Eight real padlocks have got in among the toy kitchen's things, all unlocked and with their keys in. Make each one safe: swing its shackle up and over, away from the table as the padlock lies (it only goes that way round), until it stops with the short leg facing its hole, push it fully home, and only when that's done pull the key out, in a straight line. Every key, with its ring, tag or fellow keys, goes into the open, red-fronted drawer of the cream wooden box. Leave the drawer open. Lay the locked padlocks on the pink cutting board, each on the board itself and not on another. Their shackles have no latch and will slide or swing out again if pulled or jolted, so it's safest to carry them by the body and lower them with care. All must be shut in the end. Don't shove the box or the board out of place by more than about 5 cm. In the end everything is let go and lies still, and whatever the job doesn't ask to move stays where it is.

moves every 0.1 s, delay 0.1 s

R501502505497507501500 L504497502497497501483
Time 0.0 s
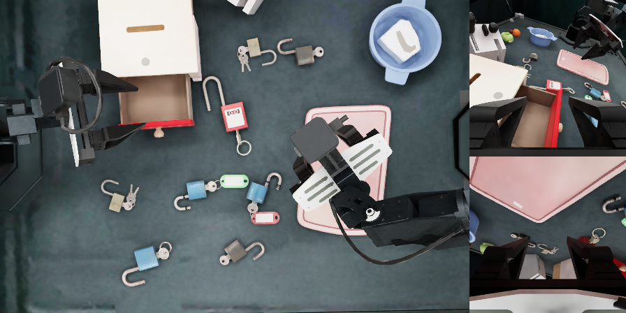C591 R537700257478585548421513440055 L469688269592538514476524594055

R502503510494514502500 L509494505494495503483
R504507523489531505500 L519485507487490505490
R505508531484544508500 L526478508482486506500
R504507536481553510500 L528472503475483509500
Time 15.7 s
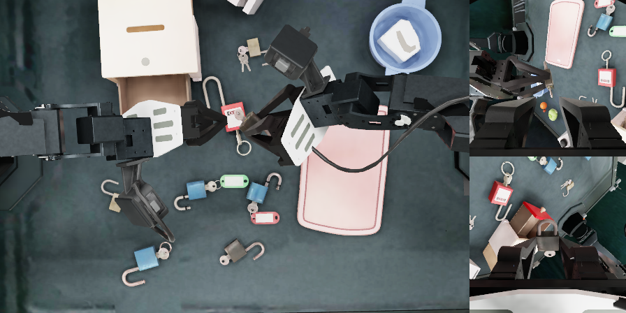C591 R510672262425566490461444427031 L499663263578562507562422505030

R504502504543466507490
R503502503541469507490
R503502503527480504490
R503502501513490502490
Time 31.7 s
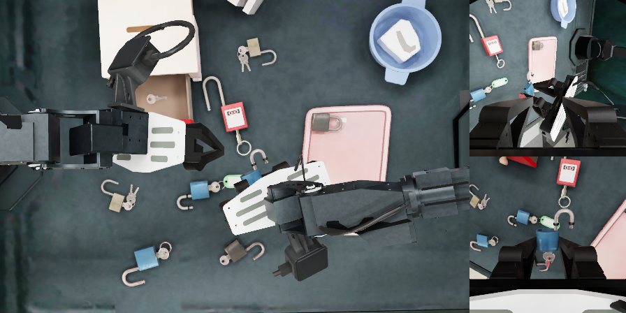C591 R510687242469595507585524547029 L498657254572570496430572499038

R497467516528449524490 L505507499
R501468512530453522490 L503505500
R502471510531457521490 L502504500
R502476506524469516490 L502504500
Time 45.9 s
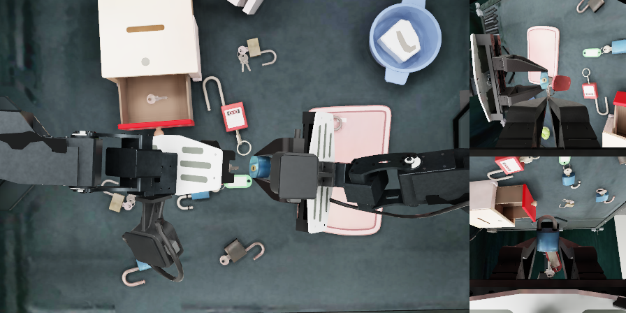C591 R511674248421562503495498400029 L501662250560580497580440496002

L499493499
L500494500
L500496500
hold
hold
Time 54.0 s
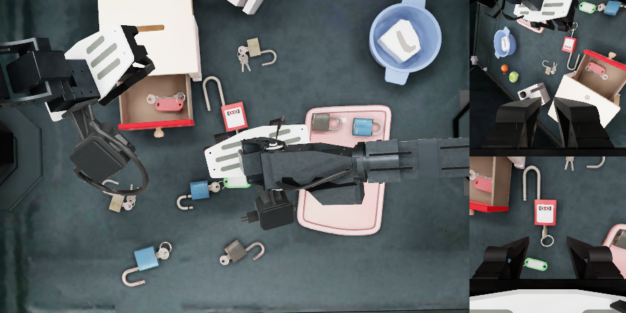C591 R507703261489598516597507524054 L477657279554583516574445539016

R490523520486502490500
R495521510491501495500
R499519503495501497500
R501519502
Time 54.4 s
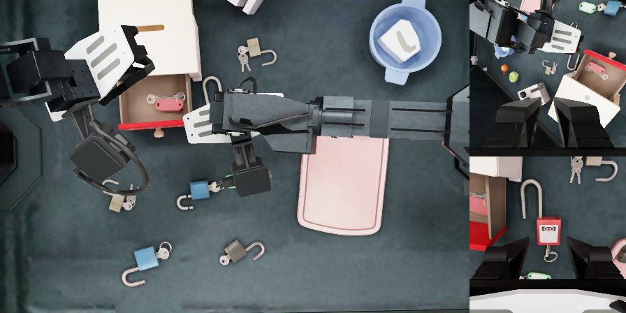C591 R503709267500600502598500522054 L477657279554583516574445539016

R501520502
R502521502
R504522503
R506521502
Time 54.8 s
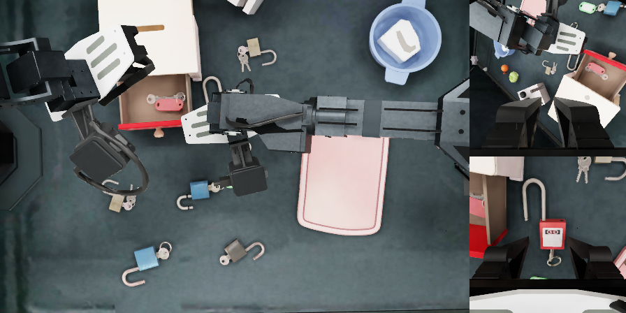C591 R502712267498600501598501522054 L477657278554583516574445539016

R506518502
R506514502
R507512502
R507511502499501497500
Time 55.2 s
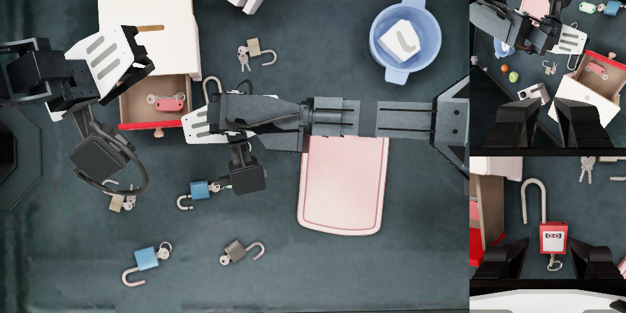C591 R502715267498600501598501522054 L477657278554583516574445539016

R507511502499501497500
R507510502
R507510502500501497500
R505507503
R503505502
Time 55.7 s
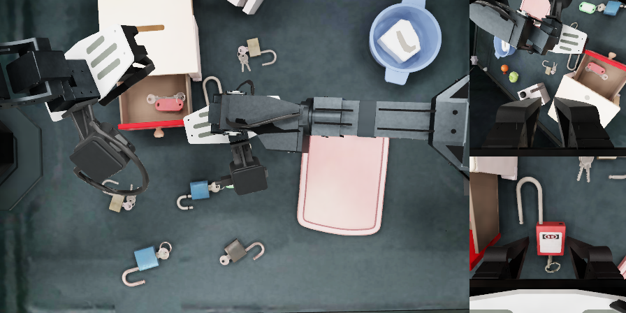C591 R503716267500600501598500522054 L477657278554583516574445539016

R502503502
R501501502
hold
hold
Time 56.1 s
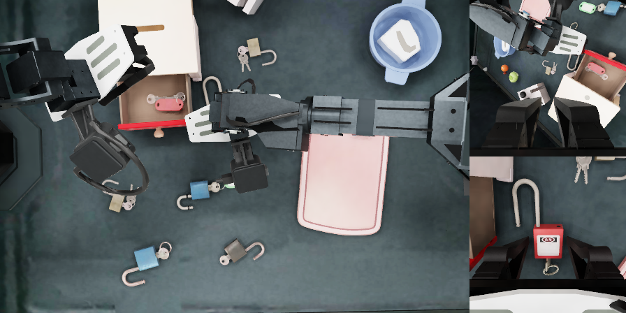C591 R504717268501600501598499522054 L477657278554583516574445539016

hold
hold
R500501500500500500460 L502499496501502499523
R500500500500500500460 L504497491502504499523
R499500500500500500460 L507495482503507498512
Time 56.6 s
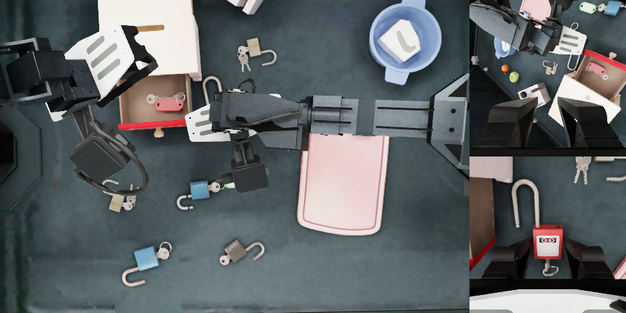C591 R504717268501600501598499522039 L477657278554583516574445539031

R499500500500500500464 L509493474503510496500
R500500500500500500463 L512490464504513495500
R499500500500500500463 L513488458504515494500
R499494499 L512486452505517493500
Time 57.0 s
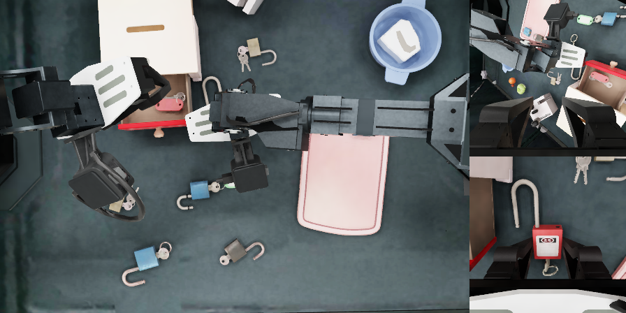C591 R504717268501600501598499522037 L481655269559580512576440527038

R499488500 L511486452505517493500
R498472497500498501490 L511489453504516493500
R495456494501496504490 L511492456503515493500
R493446480503486509490 L513499463502512494500
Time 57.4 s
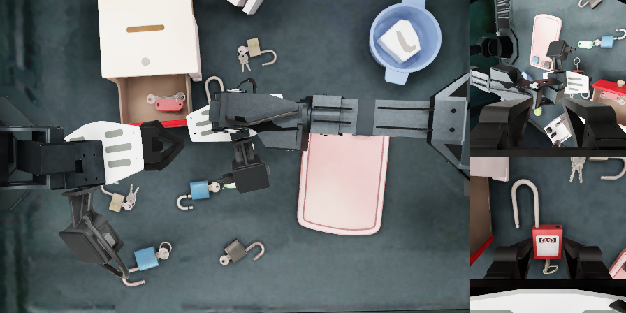C591 R505714268504600501597496522037 L486650251567574503574433506038

R491442465505477513490 L515504468502510496500
R494445444508463519490 L514508477502507498500
R499452432511454522490 L513510484501505499500
R505451440516448528490 L510509491501503499500
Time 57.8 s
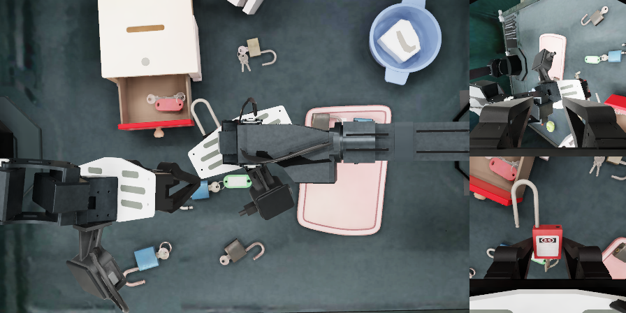C591 R503699256487599506585508552037 L490652244570571498571430498038

R509450453519446531490 L507508495
R513447484523450533490 L503506496
R517448509525456534490 L501505497
R515460518521470527490 L500505498
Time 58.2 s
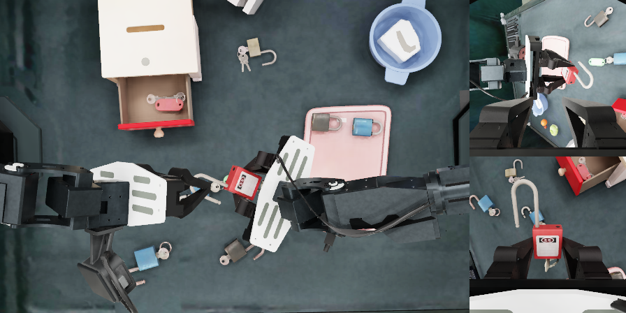C591 R507682243448585506531512594037 L493653243571570497570429497038

R512472519515481519490 L499505497
R506487511509491509490 L499505497
R502493505504497505490 L499504498
R500497501 L499505498
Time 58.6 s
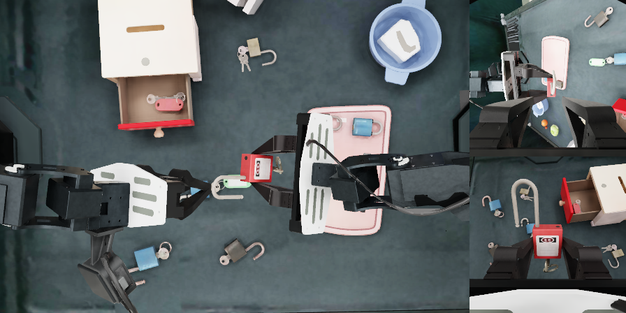C591 R510673248430571505508500600037 L493653242571570497570429496038

R501498499 L500503500
R500498499 L500502500
R500498498 L500501500
hold
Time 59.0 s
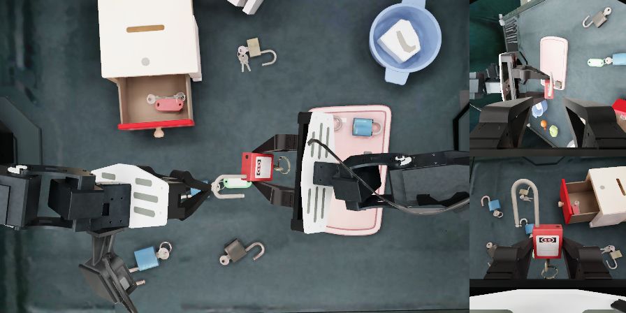C591 R511673248429570506507499600037 L493654242571571497571429496038

hold
hold
hold
hold
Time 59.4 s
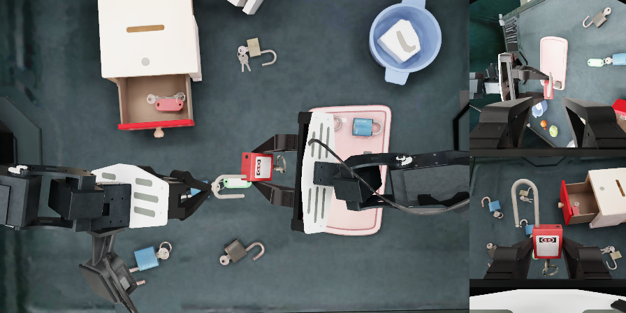C591 R511673248429570506507499600037 L493654242571571497571429496038

L506507500501502500494
L512514499503503500494
L516519500504504500489
L517519501505505500489
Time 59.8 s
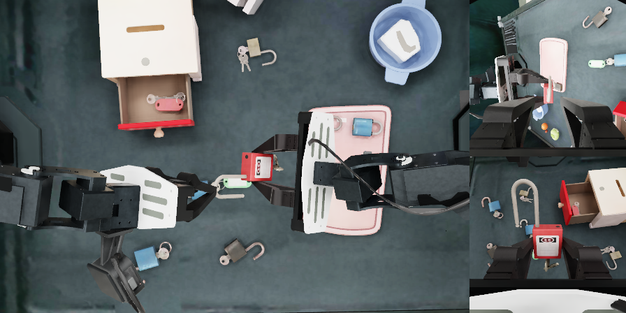C591 R511673248429570506507499600037 L495657241570571496571430493031

L513515502503503500489
L509509503501501500489
L504504502500500500489
L502501502500500500491
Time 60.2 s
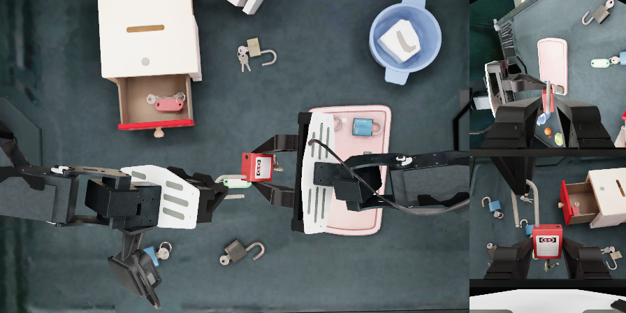C591 R511673248429570506507499600037 L500662241570571496570430488015

L501499503497496500494
L501499503494493500495
L503497503481479502500
L504494504469468503500
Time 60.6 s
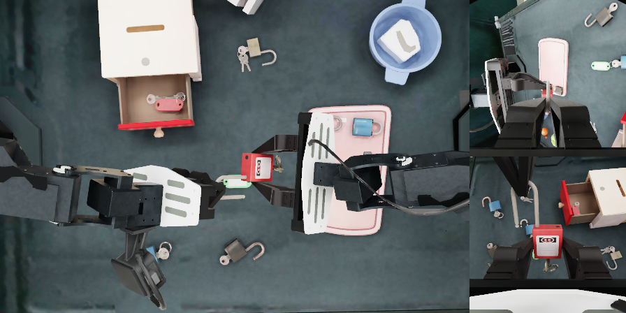C591 R511673248429570506507499600037 L500662241571571496571430504002

L504493505461460504500
L504492506457456505500
L504494508456454505500
L504494508455455505500
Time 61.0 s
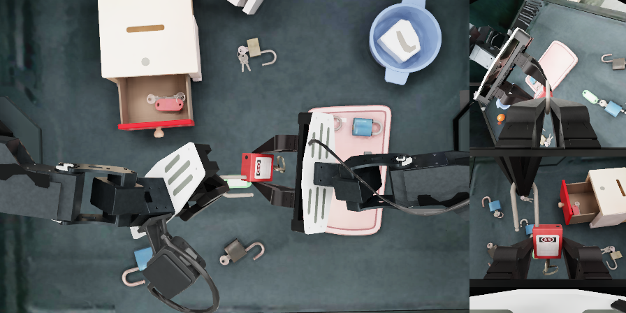C591 R511673248429570506507499600037 L502660241571571496556448565002

L503496510455455505500
L503497511455454505500
L501498510456454505500
L500500509456455505500
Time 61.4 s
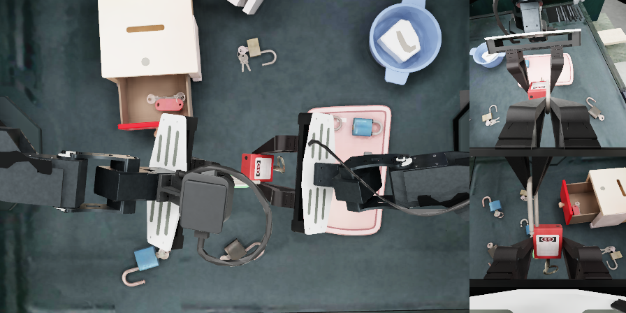C591 R511673248429570506507499600037 L503658244571570496497510599002

L498502509457456505500
L497503509456456505500
R500500502 L496502508457456504500
L494502507458457504500
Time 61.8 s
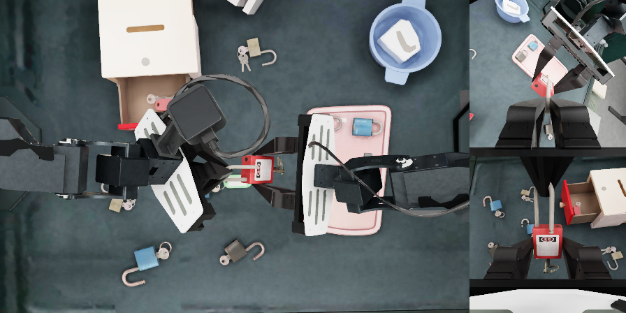C591 R511673248429570505507499600037 L503659247570571496445558559002

R499499502 L494501504464463503500
L494500503469468502500
L496499501477477501500
L497498501484483500500
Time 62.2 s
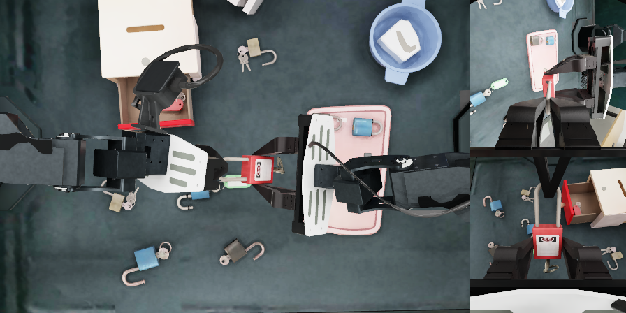C591 R511673248429570505507499600037 L502661249570571496429570507002

L499499501492491499500
L501500500496496499500
L503502500499499500504
L504503500
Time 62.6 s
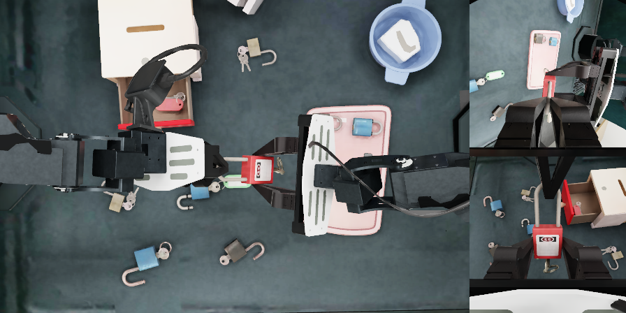C591 R511673247429570505507500600037 L502661249571570496430571493003

L506505501
L506506500
L505504500
L504503501
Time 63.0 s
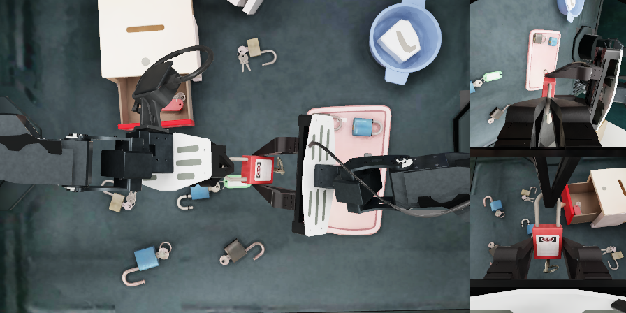C591 R511673247429570505507499600037 L504663249571570496430571493003

L503503500
L502502500
R499498501 L502502500
L502502500
L502502500
R499498500 L502502500
L502502500
L502502500
L502501500
R499498500 L502502500
L502502500
L502502500
L502502500
L502502500
L502502500500500500530
L502502500500500500530
L501500501500500500519
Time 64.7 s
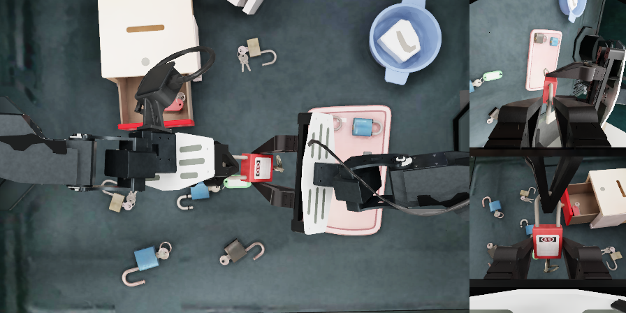C591 R510673249428569506508499600037 L505665249571571496429570491029

R502502494 L500498501
R502501495 L500498501
R502502494 L500498501
R501501494 L500498501
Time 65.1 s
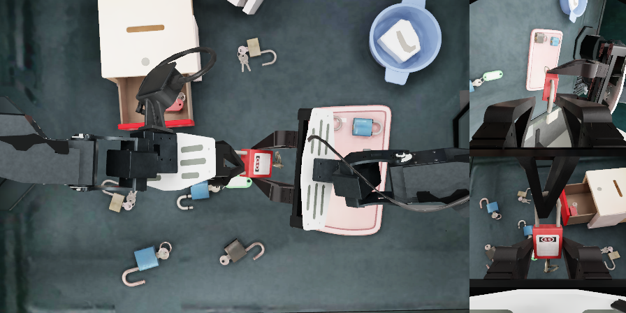C591 R510673249429570506508499600037 L505665249571571496429570491032

R500501496 L496494502
R500500498 L492489502
R500500500498501500490 L486483503496497501500
R500500500496503500490 L482478504492493502500
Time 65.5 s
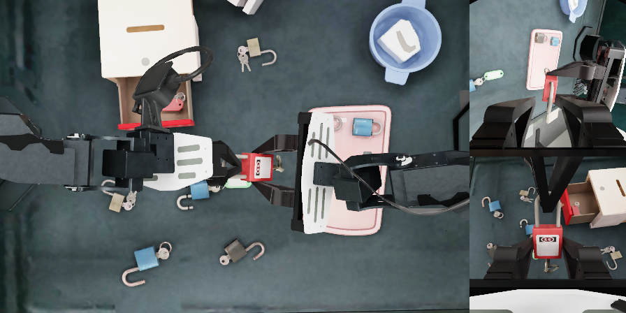C591 R511673248429570505508500600037 L503663249570571496429570490032

R500500501484516502490 L487481506477479506500
R499500503473528504490 L494484507465468509500
R500500503465535505490 L501490508458461512500
R501500502461538506490 L506494507455459514500
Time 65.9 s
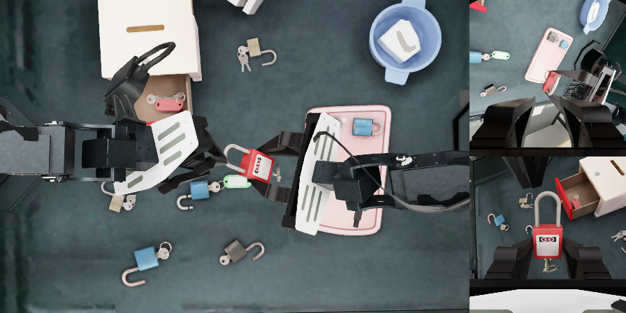C591 R510673249428570506531524592037 L499658250567574492433555450032

R501501502459539506490 L508496505454459516500
R503503502459539506490 L509496504454459516500
R503504502458539505490 L508495503463467513500
R503504501458538505490 L506496502472476510500
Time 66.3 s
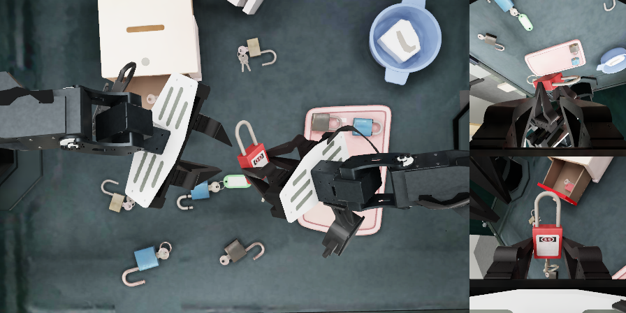C591 R510672250427568506565568533037 L501658253560577481472498404032

R503504500458538506490 L504497500485488506500
R504504500457538506490 L502498499493495503500
R503504499457537506490 L501498499497498501500
R503504499457537506490 L501498499
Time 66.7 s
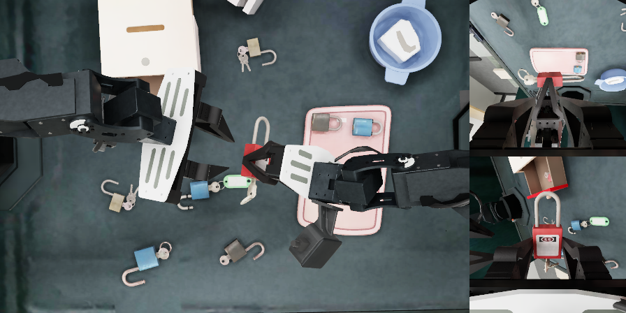C591 R510673249425566505559570459037 L502657254559577478481486403032

R503503499456537506490 L501498499
R503503499456536506490 L501498499
R503503498455536506490
R503503498455535507490
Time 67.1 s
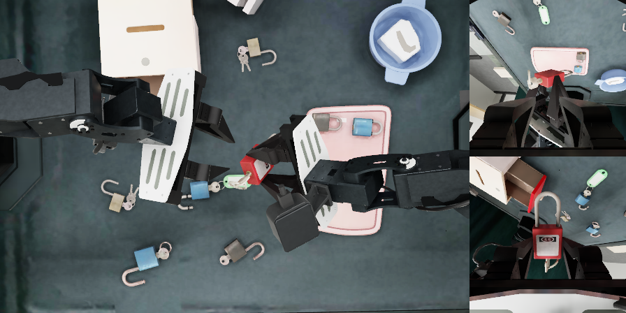C591 R510673249423564504527538411037 L502657253559577477482485403032

R503502498459532506490
R503503498463528505490
R503503499477518503490
R503504499489508501490
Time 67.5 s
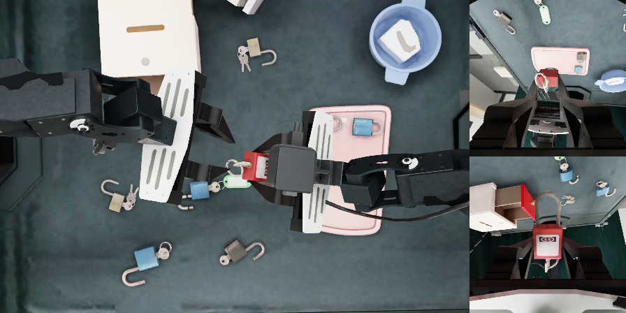C591 R510673248421561503487488402037 L502657253559577477482484403032

R503503499497502500490
R503503500
R503504500
R504505500
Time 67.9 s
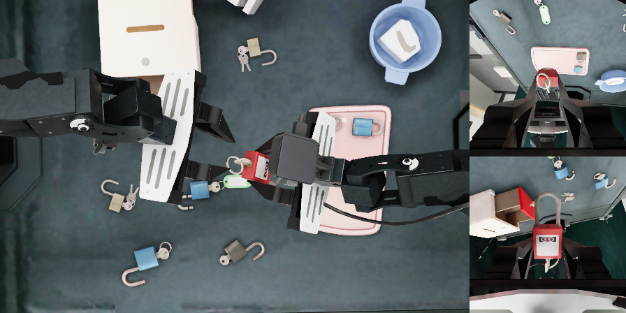C591 R510673248421561503482482403037 L502657253559577477483484403032

R503504500
R502502500
R501502500
hold
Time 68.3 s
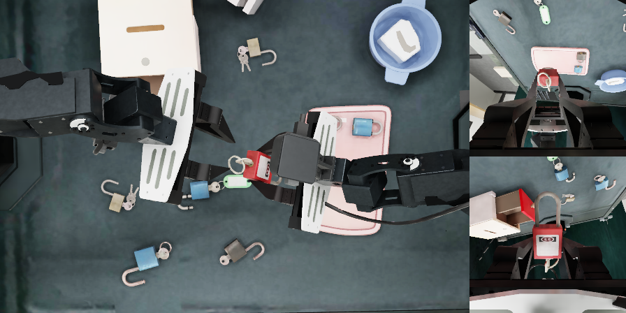C591 R511673248421561503482482403037 L502657253559577477483484403032

hold
hold
L505507498500500500494
L509512496500500500494
L512516494500501500489
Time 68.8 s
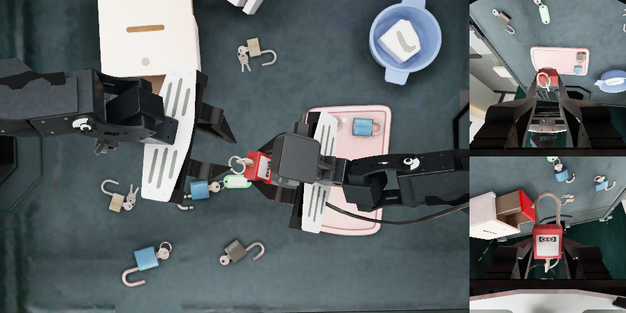C591 R511674248421561503482482403037 L504658254560577477483484403027

L513519492500501500489
L511518490500501500489
L510517490501501500490
L505514492501502501492
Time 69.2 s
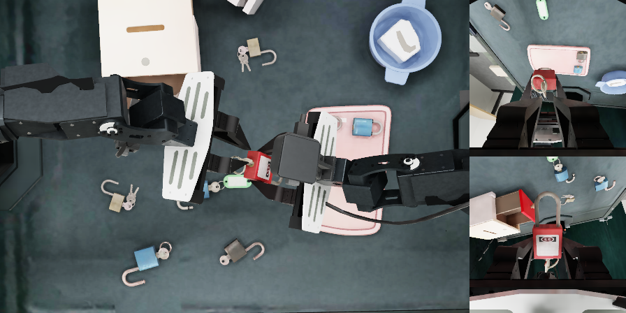C591 R511674248421561503482482403037 L508662253560576477484484403013

L501510493500502501495
L498506496500501501495
L498506498
L498505498
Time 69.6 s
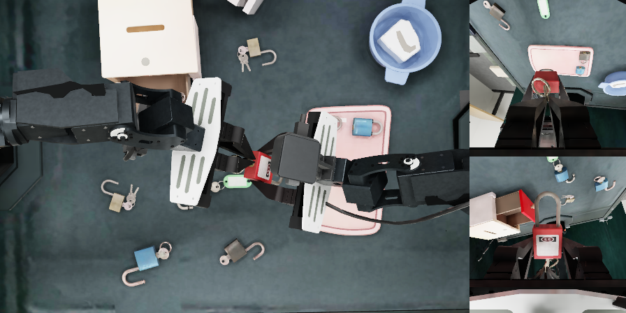C591 R511674248421562503482482403037 L510664252560577477484484403002

L497504498
L495500499
L493497501501501501504
L488491503
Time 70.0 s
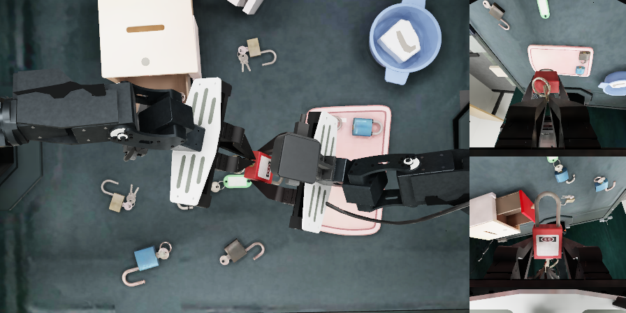C591 R511674248421562503482482403037 L510664252560576477484484403002

L484485504
L481480506
L480476507
L486481505
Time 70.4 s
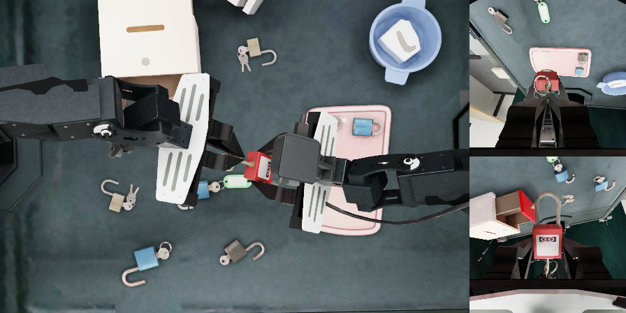C591 R511674248421562503482482403037 L505661253558578477483484403002

L493485504
L497489503
L499490502
R500498499 L500490503
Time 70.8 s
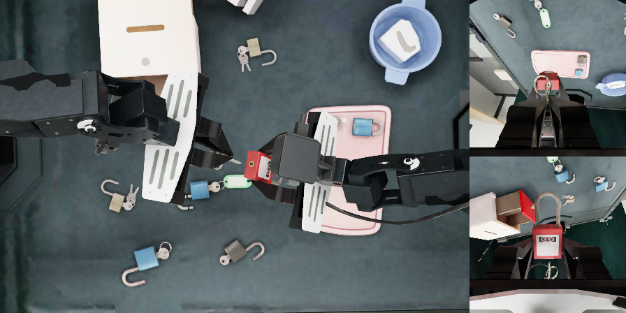C591 R511674248421562503482482403037 L502659253557578476482484403002

L499490502
L499491502
L500493501
L500496500
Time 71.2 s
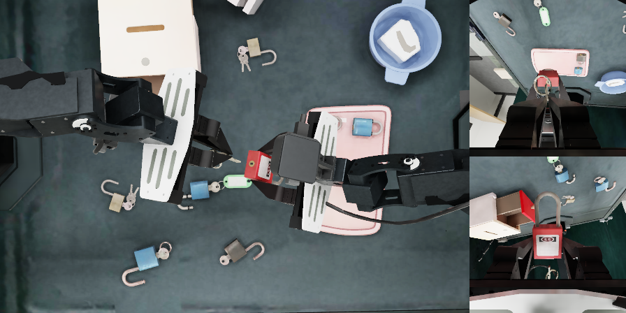C591 R511674248421562503482482403037 L502657254559578477482484403002

hold
hold
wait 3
R502507504501501496490 L497504504504504500490
R505514508503502492490 L494510507508508500500
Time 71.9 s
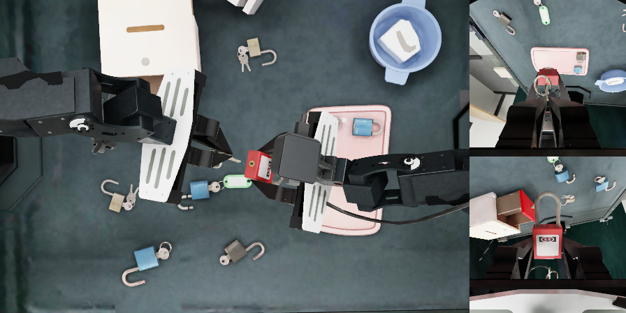C591 R511674248422562503482483403037 L502656254559577477482485403002

R514530515505502481490 L485522516518518500500
R522545519506503472490 L478533522526525501500
R532552518504502465490 L470543527532533504500
R539552515502500462490 L465547529534538506500
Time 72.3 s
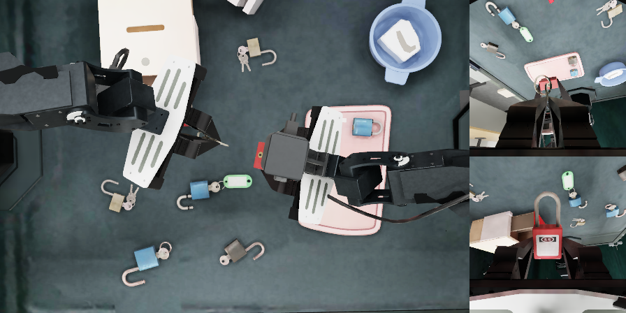C591 R517684252438578509479495402037 L497663259554582483459509409002

R544548506498496461490 L461548530533541508500
R546544499494494462490 L460547529531542509500
R541538493492493467490 L461547526527541511500
R536534491491494472490 L463547523524539511500
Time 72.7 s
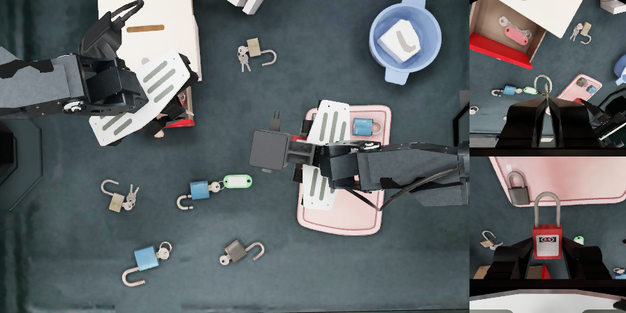C591 R532699254478597507486504401037 L485677268541591494420533450002

R523529493492496482490 L470548517518530509500
R515527495494498489490 L476548512513522507500
R508524499497500494490 L484546507507513505500
R507524501499500496490 L488547504504507504500
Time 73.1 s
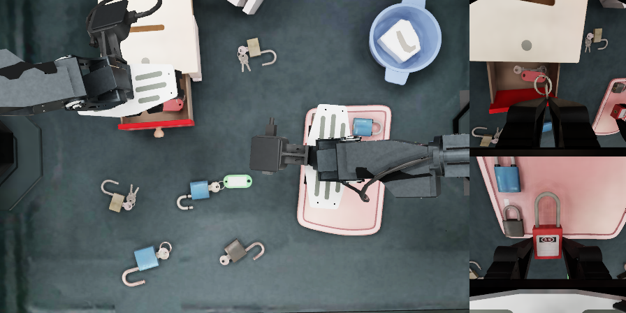C591 R538707251497600499492499400037 L477691273532595501406532487002

R507522502499500497490 L492541502502504504500
R507520502499500497490 L493534501501503503500
R507515502500501497490 L494525500501502503500
R508513503500501497490 L494520500500502503500
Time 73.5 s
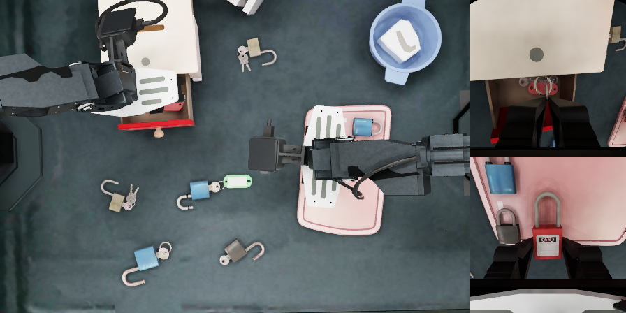C591 R538712251497600499492499400037 L476702274530595502405531491002

R508510502500501497490 L494514499500502503500
R508508502500501497490 L495511499
R508508502499501497490 L494509499
R508508502499501497490 L494509499500502503500
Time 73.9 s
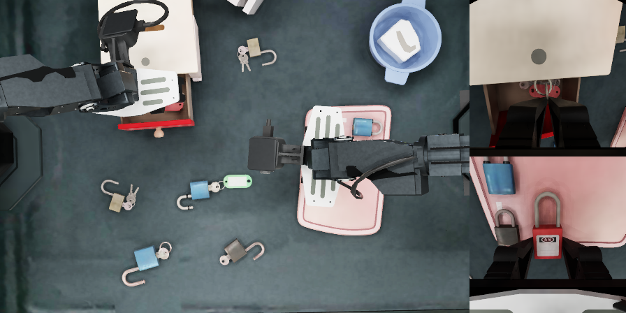C591 R538713251497600499492499400037 L476704274530595502405530491002

R508508502500501497490 L494509499500502503500
R506505502 L494509499500502503500
R503502501 L495509499
R503502501 L495508500
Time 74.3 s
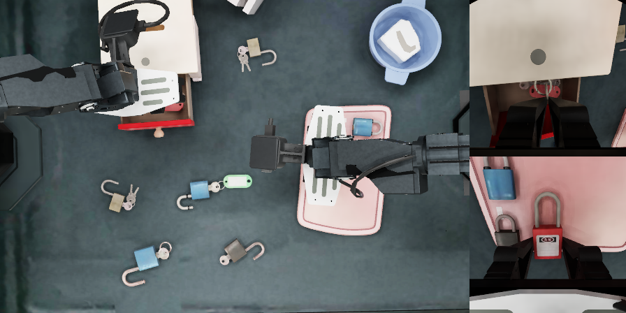C591 R539715251499600499492499400037 L476704274530595502405530492002

R503502500 L495507499
R502502501 L495507499
L495507499
R502501501 L496507499
L495507499
L495507499
R502501500 L495507499
L495507499
L495507499
L495507499
L495507499
R501501501500501500514 L495507499500500502516
R501501501500500500510 L495507499500500502516
R501501501500501500508 L496506499500501502511
